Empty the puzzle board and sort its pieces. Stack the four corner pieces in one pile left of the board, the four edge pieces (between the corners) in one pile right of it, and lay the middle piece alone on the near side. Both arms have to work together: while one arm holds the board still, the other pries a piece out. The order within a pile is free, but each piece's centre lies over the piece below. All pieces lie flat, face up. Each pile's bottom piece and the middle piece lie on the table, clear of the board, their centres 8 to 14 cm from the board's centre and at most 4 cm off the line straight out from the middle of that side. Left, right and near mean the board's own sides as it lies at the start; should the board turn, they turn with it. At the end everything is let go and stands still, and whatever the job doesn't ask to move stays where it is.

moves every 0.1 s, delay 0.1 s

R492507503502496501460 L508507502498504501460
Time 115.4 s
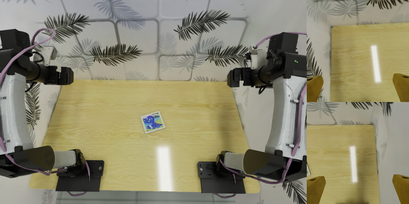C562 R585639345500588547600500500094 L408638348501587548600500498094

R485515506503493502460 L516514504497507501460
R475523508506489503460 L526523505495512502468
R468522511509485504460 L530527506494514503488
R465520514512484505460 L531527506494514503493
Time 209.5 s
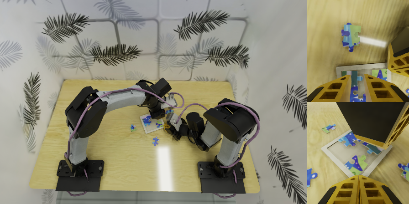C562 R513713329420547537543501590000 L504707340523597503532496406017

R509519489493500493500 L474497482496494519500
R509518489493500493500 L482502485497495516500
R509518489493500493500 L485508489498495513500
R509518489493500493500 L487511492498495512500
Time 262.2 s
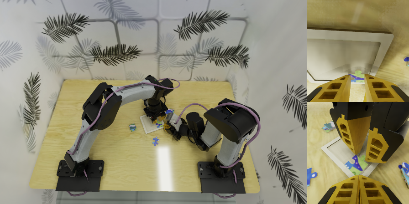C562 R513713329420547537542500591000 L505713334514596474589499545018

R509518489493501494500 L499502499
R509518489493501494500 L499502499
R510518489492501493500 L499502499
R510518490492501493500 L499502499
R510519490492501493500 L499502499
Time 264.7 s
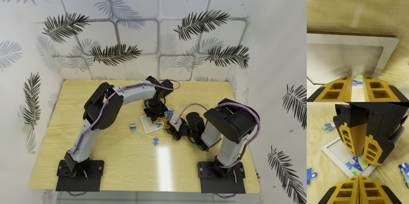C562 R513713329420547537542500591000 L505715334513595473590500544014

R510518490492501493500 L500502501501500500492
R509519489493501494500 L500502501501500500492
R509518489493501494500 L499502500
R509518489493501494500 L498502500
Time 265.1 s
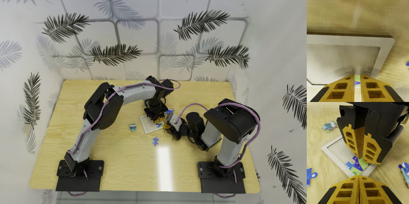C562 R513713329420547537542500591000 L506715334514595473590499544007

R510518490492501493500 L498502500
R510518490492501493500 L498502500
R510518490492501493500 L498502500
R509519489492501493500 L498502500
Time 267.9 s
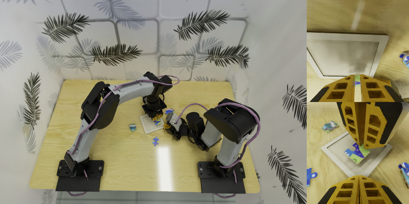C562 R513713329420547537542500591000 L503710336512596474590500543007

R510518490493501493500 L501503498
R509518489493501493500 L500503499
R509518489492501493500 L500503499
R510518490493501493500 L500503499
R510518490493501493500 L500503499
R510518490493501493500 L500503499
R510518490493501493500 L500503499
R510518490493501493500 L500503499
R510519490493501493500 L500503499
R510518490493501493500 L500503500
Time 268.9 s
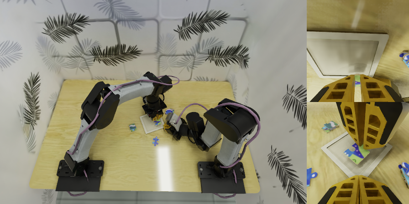C562 R513713329420547537542500591000 L503710336512596474590500543007

R510518490493501493500 L500502500
R510518490493501493500
R510518490493501493500 L494496498
R510518490493501493500 L487489497
R510519489493501493500 L474485494
R510518489493501493500 L464479495
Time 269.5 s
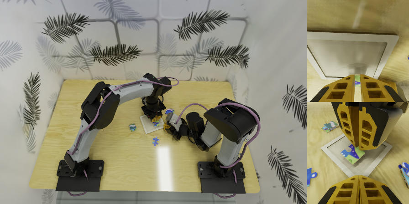C562 R513713329420547537542500591000 L501711334510595472590503543007

R510518490493501493500 L470478499502499498500
R510519490493501493500 L471482500503500497500
R510518490493501493500 L468489498503501498500
R510518490493501494500 L466494494
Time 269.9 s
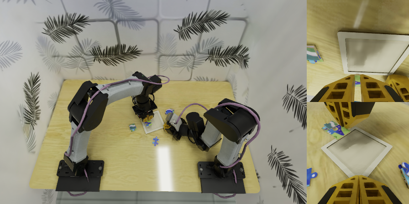C562 R513713329420547537542500591000 L489707332511595471590503544007

R510518490493501494500 L466494498502501498500
R510518489493501493500 L470495501504501497500
R509518489492501493500 L473497501504501498500
R509518489492501493500 L478500501504501498500
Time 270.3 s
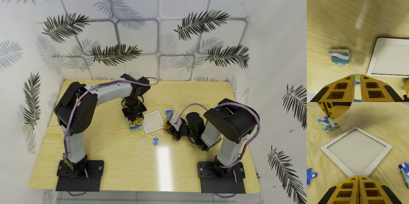C562 R513713329420547537542500591000 L478707329512595470589503545007

R510519490492501493500 L484502503504502498500
R510519490493501493500 L487503503504502499500
R510518490493501493500 L492504505504501499500
R510518490492501493500 L496503506504501499500
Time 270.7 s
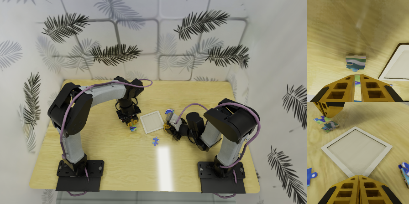C562 R513713329420547537542500591000 L474709328512595470590502544007

R510518490493501493500 L499504507504500499500
R510519490493501493500 L499503507504500499500
R509518489493501494500 L498504506503500500500
R510518490493501494500 L497506505
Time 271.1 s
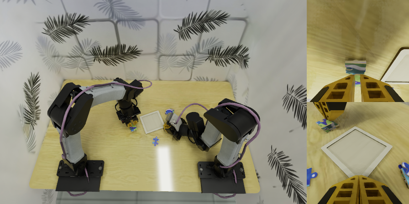C562 R513713329420547537542500591000 L474711328513595471590500543007

R510518490493501493500 L497505504
R510518490493501493500 L497504504
R509519489492501493500 L497503504
R509518489492501493500 L497502504
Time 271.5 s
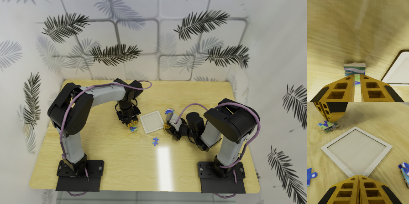C562 R513713329420547537542500591000 L474712329514595472590499543007

R510518490492501493500 L496502503
R510518490493501493500 L496502503
R510519490493501493500 L496502502
R509519489493501493500 L497502502
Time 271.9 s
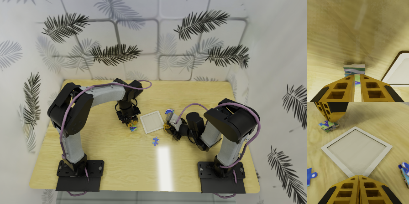C562 R513713329420547537542500591000 L473712329514595473590499543007

R510519490493501493500 L498502501
R510519490493501493500
R510518490493501494500
R510518490493501493500
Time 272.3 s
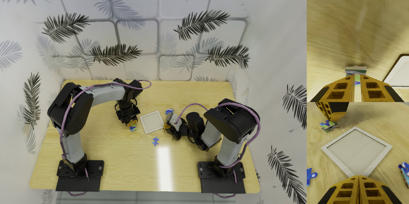C562 R513713329420547537542500591000 L473713330513596473590500543007

R510518490493501493500
R509518489493501493500
R510518490493501493500
R505508495496501497500 L501500500500500500511
R500498500500500500500 L501500500500500500511
R500494500 L500493500500500500508
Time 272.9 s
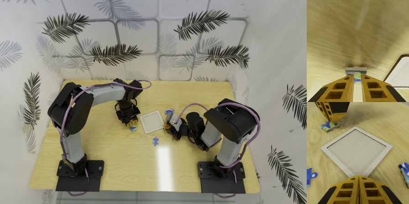C562 R513713329420547537542500591000 L473713329513596473590500543016

R501490499 L501487500
R501479498 L500474499
R500468498 L500462499
R501457496501498502540 L496450496501500499540
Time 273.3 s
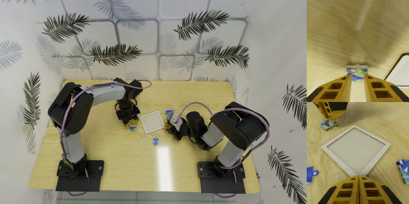C562 R515710328422550538544501590000 L473710329512595472590502543017

R503456494501498502540 L492442492501500499540
R507462489499498501540 L486443485501500499540
R511470485498497500540 L482448480500500500538
R509481486497497499540 L484462480499500501529
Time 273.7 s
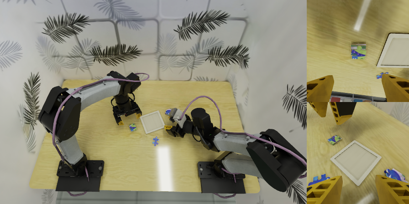C562 R517697327422548540546499589065 L471696328514596474590499544083

R505487488498496500529 L487473484499500501510
R500490491500495501512 L490482488
R498486494502495502505 L492484491
R497480496505495504500 L492484492
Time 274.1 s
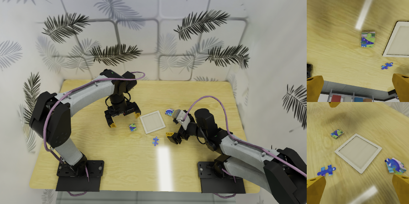C562 R521698324424553538546503588094 L468691325513595473590501544093

R495478498506495505500 L493486493
R493478500506495506500 L495488494
R492480501506495506500 L496490494
R491480502506495506500 L497491495
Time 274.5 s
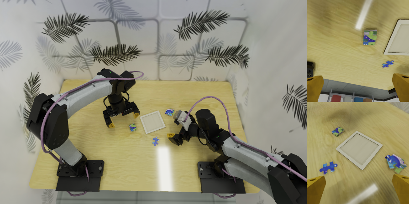C562 R522698323425555537547504588094 L467690324513595473590500544093

R490479503507495506500 L497491495
R490479503507495506500 L497491495
R491479503507496506500 L497493496
R493482504506497505500 L498496497
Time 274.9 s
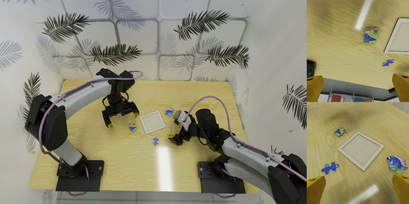C562 R521696322423553536545504589094 L467688323513596474590500544093

R495488503505498503500 L499499498
R498494502503499502500
hold
hold
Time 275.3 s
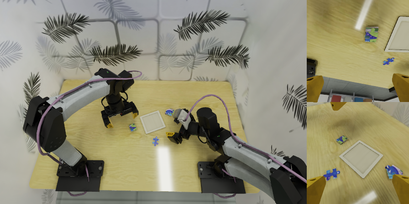C562 R519692323420548537542500591094 L466687323513596474590500544093

R501502500
R501503499
R501503499
R501503499
R501504499
R501503499
R501503499
R502504499
R502504500
R502503500
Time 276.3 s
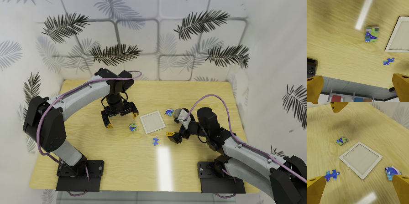C562 R519692323420547537542500591094 L466687323513596474590500544093

hold
hold
hold
hold
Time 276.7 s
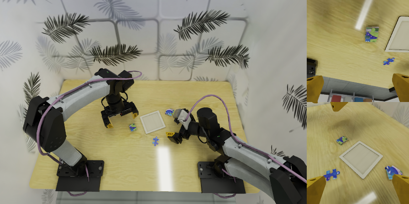C562 R519692323420548537542500591094 L466687323513596474590500544093

hold
hold
hold
hold
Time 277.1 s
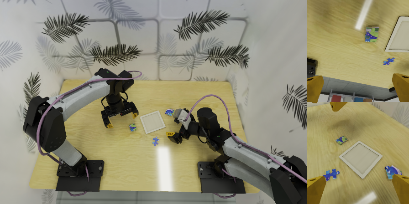C562 R519692323420548537542500591094 L466687323513596474590500544093

hold
hold
hold
hold
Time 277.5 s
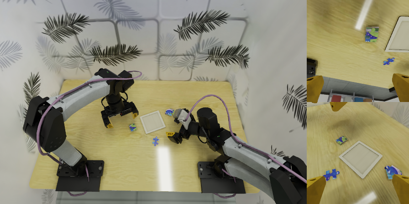C562 R519692323420548537542500591094 L466687323513596474590500544093

done
